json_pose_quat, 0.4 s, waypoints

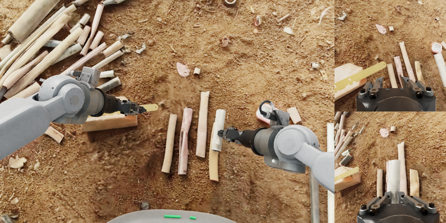R 442 -84 153, 28 49 -82, 1 -86 -51, 12. L 477 157 194, 25 -48 -84, -25 -87 43, 38. Camera 125 35 1239, 32 3 -95, 11 -99 0
{"right": {"position": [0.442, -0.084, 0.153], "rotation": [0.264, -0.954, 0.032, -0.139], "gripper": 0.012}, "left": {"position": [0.477, 0.157, 0.194], "rotation": [0.238, 0.955, -0.091, 0.152], "gripper": 0.038}}

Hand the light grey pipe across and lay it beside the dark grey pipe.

{"right": {"position": [0.390, -0.228, 0.128], "rotation": [0.120, -0.980, 0.015, -0.157], "gripper": 0.000}, "left": {"position": [0.558, 0.239, 0.135], "rotation": [0.077, 0.951, -0.256, 0.156], "gripper": 0.040}}
